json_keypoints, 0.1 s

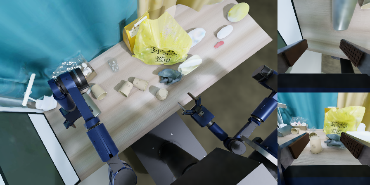R 281 -210 134, 99 12 -10, 12 -99 0, 74. L 484 297 192, -22 24 -94, 4 -97 -26, 75. Camera 324 61 976, 14 -10 -98, -58 -81 0
{"right": {"points": [162.0, -224.6, 145.7, 274.7, -163.3, 133.8, 286.3, -256.3, 133.8]}, "left": {"points": [510.8, 267.7, 305.5, 485.8, 251.0, 180.1, 482.1, 342.4, 204.3]}}

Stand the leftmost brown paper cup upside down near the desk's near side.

{"right": {"points": [160.0, -226.7, 144.1, 272.5, -164.6, 131.8, 284.5, -259.0, 132.2]}, "left": {"points": [534.7, 228.1, 288.1, 514.0, 217.1, 161.3, 510.8, 307.3, 189.2]}}
